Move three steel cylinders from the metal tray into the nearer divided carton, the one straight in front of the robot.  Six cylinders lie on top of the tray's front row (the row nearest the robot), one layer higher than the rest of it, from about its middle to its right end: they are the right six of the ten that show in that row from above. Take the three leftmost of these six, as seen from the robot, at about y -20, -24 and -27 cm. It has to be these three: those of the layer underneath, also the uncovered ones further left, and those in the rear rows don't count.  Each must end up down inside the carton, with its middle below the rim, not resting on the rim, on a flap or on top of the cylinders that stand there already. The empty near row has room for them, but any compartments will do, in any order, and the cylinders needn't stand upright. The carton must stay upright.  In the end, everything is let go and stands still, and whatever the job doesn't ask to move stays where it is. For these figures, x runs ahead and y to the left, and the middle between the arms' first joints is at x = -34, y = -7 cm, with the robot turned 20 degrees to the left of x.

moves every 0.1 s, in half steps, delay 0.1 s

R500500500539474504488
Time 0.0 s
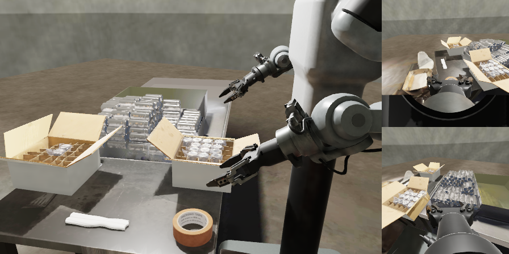C521 R531591560419557489486500599090e681522558 L511589396425557533541501591090e655548376

R500500500577446511488
R505506491588434508479
R506510494588436508485
R504508495590436509478
R506508496588436508485
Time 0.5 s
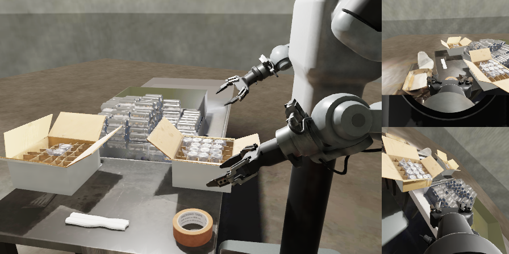C521 R531591560418557490447432551064e678511568 L511589396425557533541501591090e655548376

R504504495587436510479
R504506499589436511485
R503506497589436511488
R503506497587436510495
R487514496563458500500
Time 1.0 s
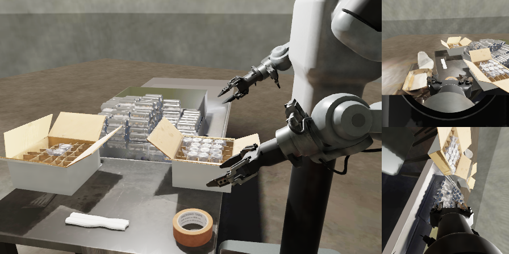C521 R531590560418556489454424453041e671503577 L511589396425557533541501591090e655548376

R470524496539480492500
R454522485530482493500
R451522483531482496500
R453524484532482494500
R453524482530482491500
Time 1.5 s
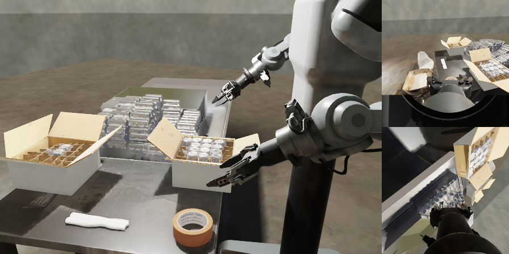C521 R521598560424565498458450424041e653504592 L511589396425557533541501591090e655548376

R452522486530482493500
R452522486532482494500
R454526487532484492500
R451524482530482493500
R455522483528482492500
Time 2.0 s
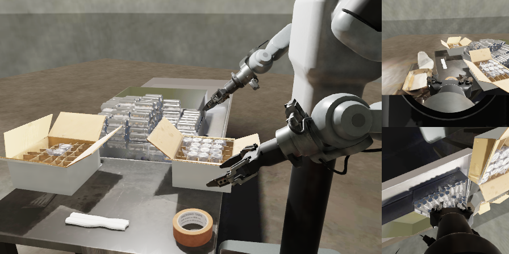C521 R511603559428569507465473410041e630506604 L511589396425557533541501591090e655548376

R462520487525486494500
R468514487520488496500
R482510490511492497500
R485508493509494499500
R486510497511494497500
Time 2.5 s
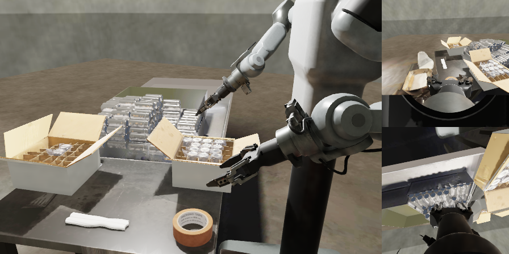C521 R505606558430570512472489405041e610505608 L511589396425557533541501591090e655548376

R486510497511494497500
R489510496509494497500
R489510496509494497500
R488510498509496497500
R491508497507496498500
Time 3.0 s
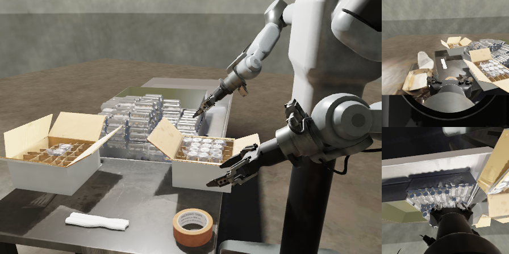C521 R501608558431570516476498403041e601505608 L511589396425557533541501591090e655548376

R495506496
hold
hold
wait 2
R499524502
R497540501501502498500
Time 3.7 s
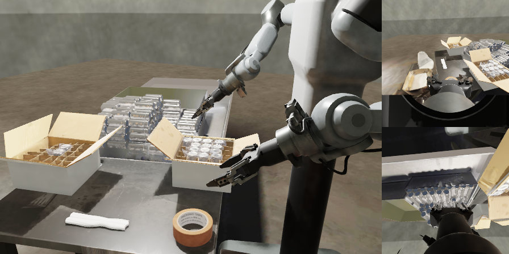C521 R500610558430570516476499403041e596505608 L511589396425557533541501591090e655548376

R500548500
R499538497501502498500
R503526499
R504522495
R501520496
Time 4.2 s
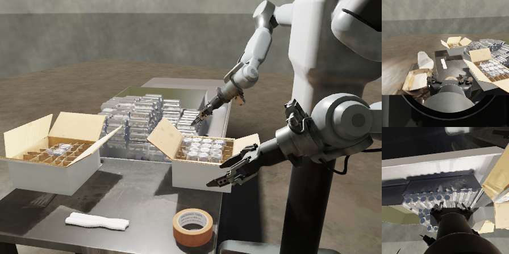C521 R500618558431571518474499403041e587506606 L511589396425557533541501591090e655548376

R501518496
R502516494
R503516491
R504518489
R504514489
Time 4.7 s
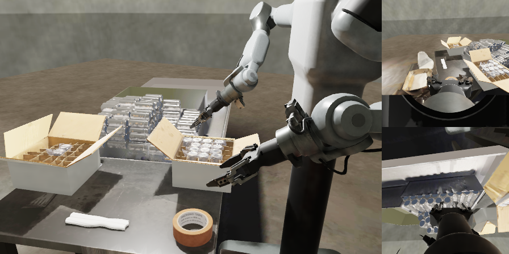C521 R499621558431570519474500404041e585507606 L511589396425557533541501591090e655548376

R507510492499498497490
R505504497498498499490
R505504497498498499462
R503502497500498500466
R502502494500498500469
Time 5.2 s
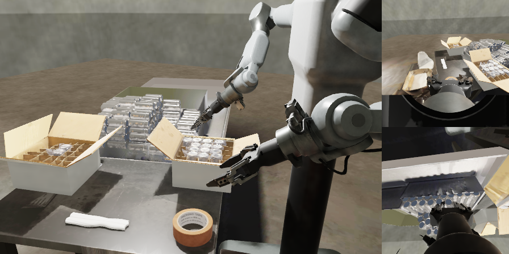C521 R500622558431570518474500403033e584508606 L511589396425557533541501591090e655548376

R502502494498498499469
R502502494499498497469
R502502494
R502502494
R504502495
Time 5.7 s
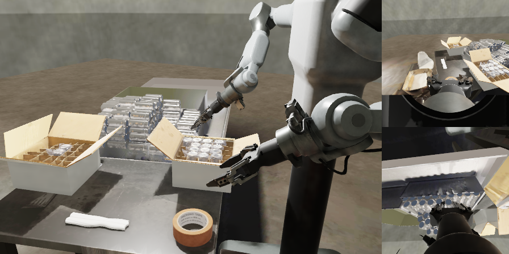C521 R500622558431570518475500403033e585507606 L511589396425557533541501591090e655548376

R504502495
R502502494
R502502494
R502502494
R504502495
R503462486
R503424480497500497490
R503400461491506491490
R499396451485510482490
R501412435482508479490
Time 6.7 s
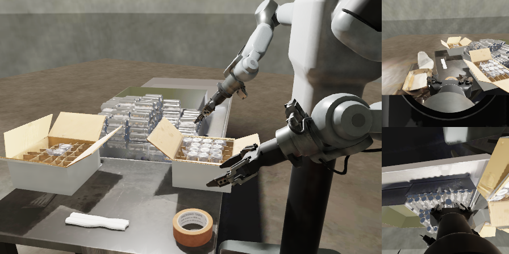C521 R506610551443580516471499404033e590503607 L511589396425557533541501591090e655548376

R500428437482510479490
R495456458489504488490
R494458456487502487490
R511462447484508473490
R508454437482508473490
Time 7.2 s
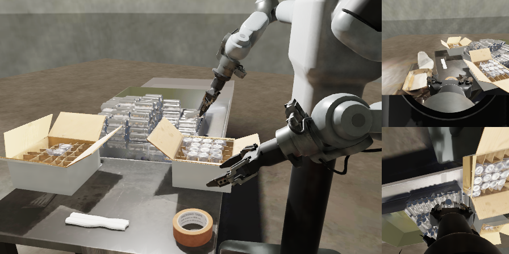C521 R512601539464593507462493408033e585499606 L511589396425557533541501591090e655548376

R502454437483508475490
R508464439482508473490
R508468439482508471490
R510472440482508471490
R510476438482508471490
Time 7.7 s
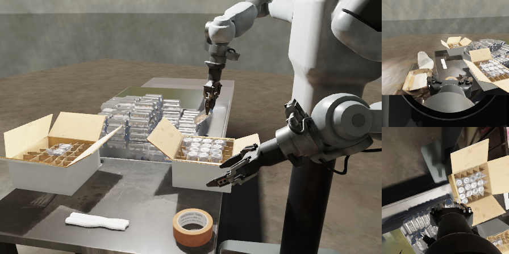C521 R518593522495599491451490414033e572493601 L511589396425557533541501591090e655548376

R514482439482510471490
R516488440483510469490e450478473
R520492439481508468490e451480471
R518494441483508469490
R518498439481510468490
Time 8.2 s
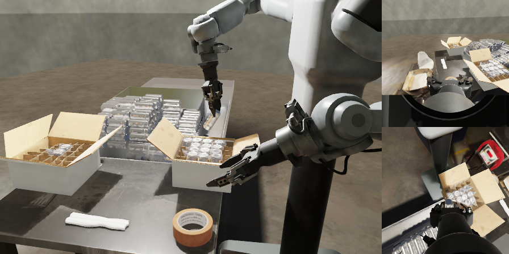C521 R523591508520595476441492420033e562491596 L511589396425557533541501591090e655548376

R523504438482510466490
R522506442483508469490
R518504451485506476490
R516504459487506481490e471502480
R506500475493504489490e480490485
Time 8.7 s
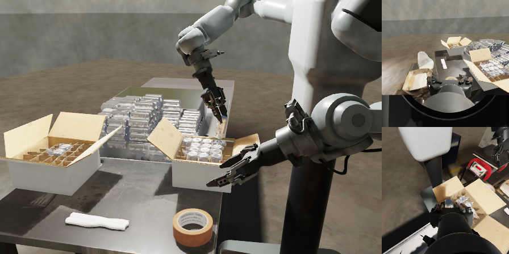C521 R529593495540583460434496425033e553494591 L511589396425557533541501591090e655548376

R504500482495502490490
R503496478493502489490
R507500479493502489490
R508500482494502492490
R506498483494502494490
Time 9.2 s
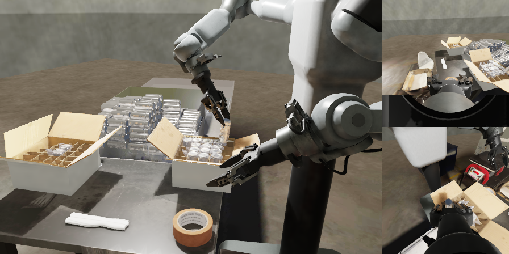C521 R531594491546577456432499427033e549495588 L511589396425557533541501591090e655548376

R506496483494502494490e489492490
R504496482494502494490e487490487
R503498486496502494490
R499496489
R500496494
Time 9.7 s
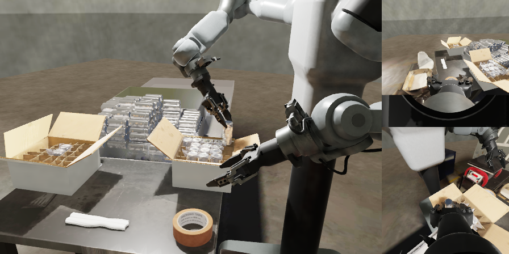C521 R532594488549573453431500428033e547495586 L511589396425557533541501591090e655548376

R500496494
R500496494
R499496496
R499496497
R499496497
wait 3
R501500503
R504502508
R507504511
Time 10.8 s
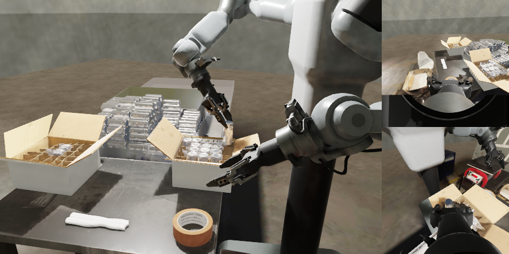C521 R532593488549573452431499428033e547495586 L511589396425557533541501591090e655548376

R506510508
R503514505
R503514503e494494494
R503516503e492494493
R501514503
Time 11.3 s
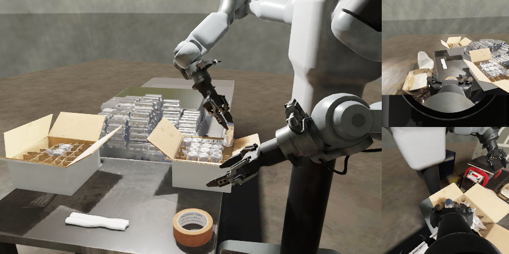C521 R533596489549573452431499428033e548495586 L511589396425557533541501591090e655548376

R499512502
R500516500
R502516501
R502516501
R502516501
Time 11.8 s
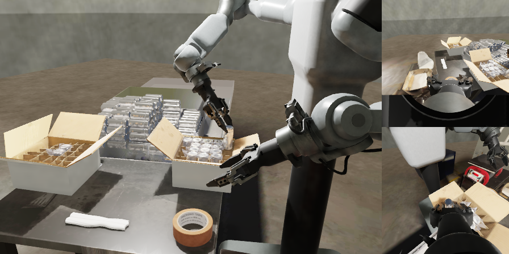C521 R533599489549573452431499428033e546496586 L511589396425557533541501591090e655548376

R502516501
R504516501
R502516501
R502516501
R502516501
